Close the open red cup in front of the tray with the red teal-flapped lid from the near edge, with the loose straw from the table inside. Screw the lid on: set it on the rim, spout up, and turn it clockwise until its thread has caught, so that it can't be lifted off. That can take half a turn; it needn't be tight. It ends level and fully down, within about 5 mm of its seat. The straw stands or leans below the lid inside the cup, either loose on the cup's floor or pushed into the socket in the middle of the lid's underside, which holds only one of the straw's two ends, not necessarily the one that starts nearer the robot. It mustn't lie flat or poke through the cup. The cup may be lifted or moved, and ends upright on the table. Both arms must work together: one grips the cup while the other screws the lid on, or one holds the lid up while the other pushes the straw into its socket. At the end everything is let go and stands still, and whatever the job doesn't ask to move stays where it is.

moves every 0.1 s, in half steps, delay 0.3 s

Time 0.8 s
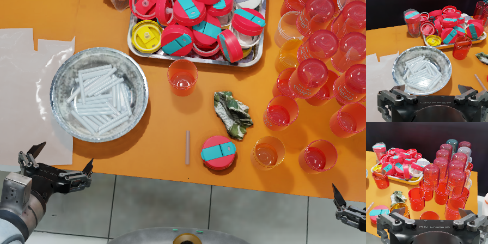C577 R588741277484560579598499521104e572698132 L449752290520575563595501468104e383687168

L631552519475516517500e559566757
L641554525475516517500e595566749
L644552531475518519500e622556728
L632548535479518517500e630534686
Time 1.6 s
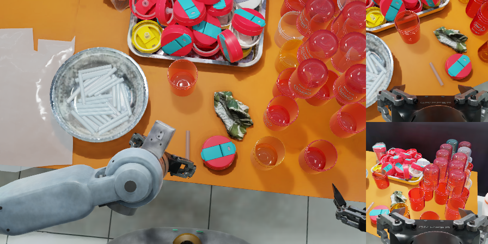C577 R588741277484560579598499521104e572698132 L499772293515595529588501452104e399705251

L556570531485530519500
L538576530487534519500
L526578529489538519500
L504560532495528518500e639380557
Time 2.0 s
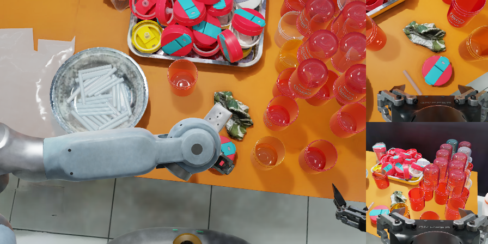C577 R588741277484560579598499521104e572698132 L518785293510599511578499438104e422695275

L496540536501520514500e609422524
L495520524502508508500
L495506516
L496500506
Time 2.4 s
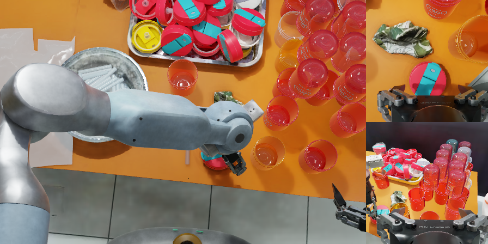C577 R588741277484560579598499521104e572698132 L526798295502600500562499421104e448672292

hold
hold
hold
hold
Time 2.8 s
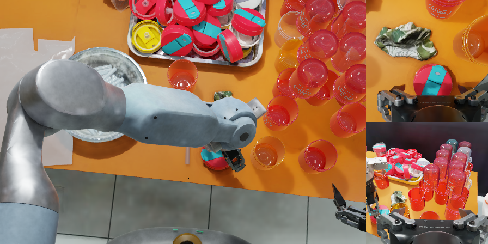C577 R588741277484560579598499521104e572698132 L525800297499600501560501420104e454668293

L500508496
L497516490
L497530490
L500538494
L500534498
L500526500
L500514502500500500465
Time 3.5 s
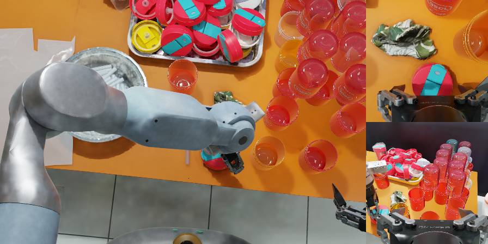C577 R588741277484560579598499521104e572698132 L525804296499600501560501420104e455670292

L500506500498500500465
L502502500500500500473
L500502500500500500488
L502500498500500500488
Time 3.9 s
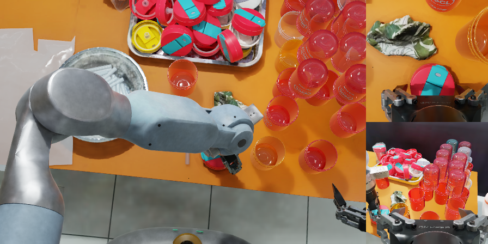C577 R588741277484560579598499521104e572698132 L525808296499600501560501420088e456673291

L500500496500502500488
hold
hold
hold
hold
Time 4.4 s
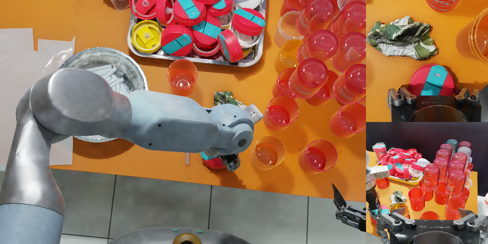C577 R588741277484560579598499521104e572699132 L525808296499600501560501420081e456673291

R484510507496500500495 L494488500
R467518514494502498495 L486474501
R435530527490502499486e533508516 L472444503
R416540534486502501488e601484525 L462420502
R406540535484500501483 L448418501
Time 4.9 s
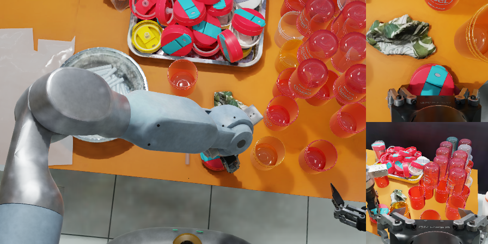C577 R587742278485562577598499520101e574698133 L524807295499600501560501420081e454672292

R409544527484500499489 L438424497
R399558525480500497482e694472650 L422444496e434426501
R390560534478500497487e654514696 L412458497e436426495
R390564540476500495480e597554717 L402474497
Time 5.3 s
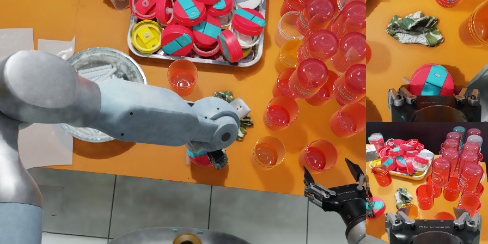C577 R573750285489568572599500516084e595696142 L514793296499600501560501420081e444661294

R388564544478500495486e535578712 L402480497
R390558548480500495480 L402482495
R392554550482500497486 L402482495e443442477
R398552549482502499481e434570648 L402482493e451436477
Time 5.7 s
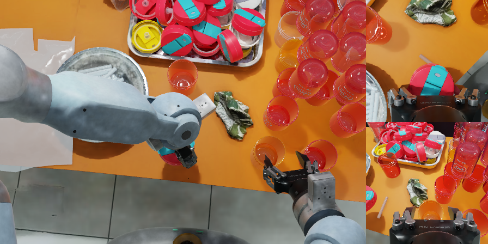C577 R553762291491579561599501513062e619700175 L496785295499600501560501420081e430648292

R406556547480504497487 L400480499
R414560545476506495485 L402484499
R420564538472506495490e410534615 L406484497
R436566537470508494491e416516611 L430488496e477452477
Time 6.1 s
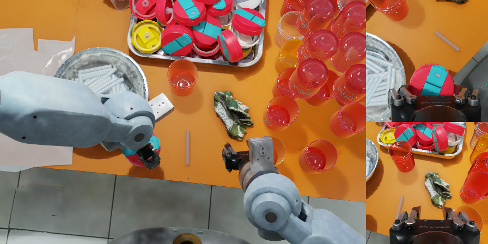C577 R531774299494588548599501511040e609716208 L476782294499600501559501420081e417639287

R444568535466510494495 L454490496e506452492
R453570528462510494500 L476492503
R463572524460510494500e445454629 L490498503
R485554525470510492500e459456600 Le537472512
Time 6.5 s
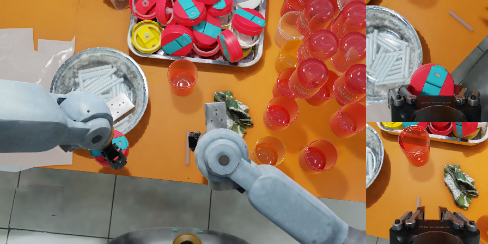C577 R515787305498596528600501506026e591723230 L460780294500600501560501420081e407632281

R495538522480508491500 Le549464515
R501522510490504495500 L496496506
R502508504e499490514 L496498504
Re508492508
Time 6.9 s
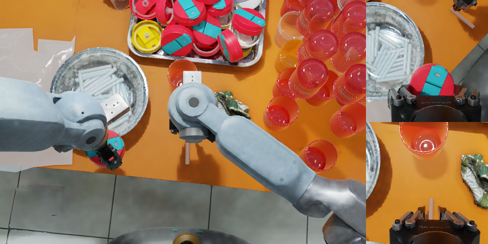C577 R506799308501600503600499500025e579718250 L459779293500600501560501420081e410627282

hold
hold
hold
hold
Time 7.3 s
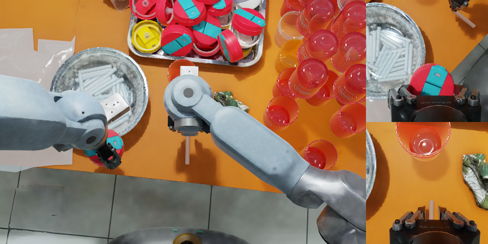C577 R506801309503600500600497499025e577717253 L458779294499600501560501420081e413626283

hold
hold
hold
R500504498
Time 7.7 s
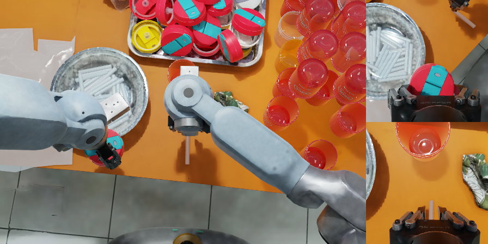C577 R507801309503600500600497499025e577717253 L458779294499600501560501420081e414625283

R500508496
R502512494e519480519
R502510494e523470527
R508506500
R502506498
R500510494e513478517
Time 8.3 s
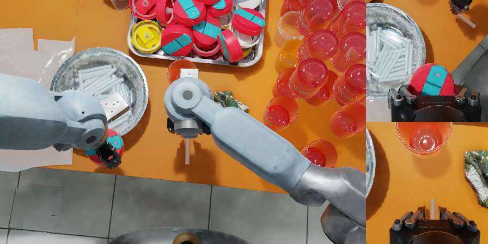C577 R506802308502600500600498498025e578715255 L458779294499600501560501420081e414625283

R500510494e515470525
R506508502
R502508502
R500510500e507476522
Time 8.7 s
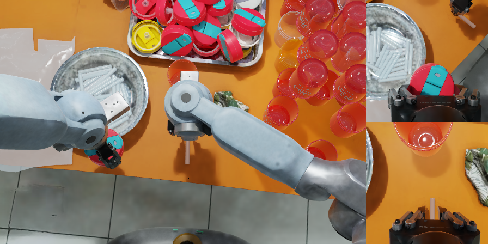C577 R506804307502600500600498498025e580711258 L458779294499600501560501420081e414625283

R498512500e507468528
R506510506
R504512502
R502512500e503478520
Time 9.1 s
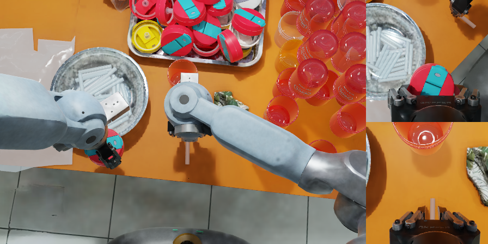C577 R506806307502600500600498498025e581707262 L458779294499600501560501420081e414625283

R500512498e501472524
R500500500500500500500
R500500500
hold
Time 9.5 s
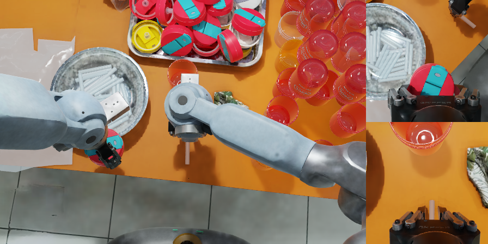C577 R506808307502600500600498498025e582704265 L458779294499600501560501420081e414625283

hold
R500500500500498500475
R500500500500498500475
R498500500500500500485
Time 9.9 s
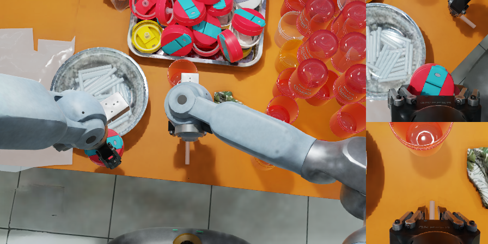C577 R506808307502600500600498498024e582702267 L458779294499600501560501420081e414625283

R498500500500500500491e500490508
R498500500500500500491e500490508
R500500500500500500491
hold
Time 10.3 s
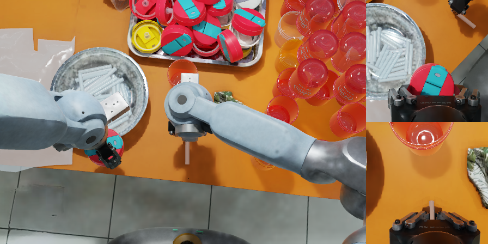C577 R506808307502600500600498498009e582702267 L458779294499600501560501420081e414625283

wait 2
R500486496
R500472496
R500438498508496502491
R500410498514494503491e545450514
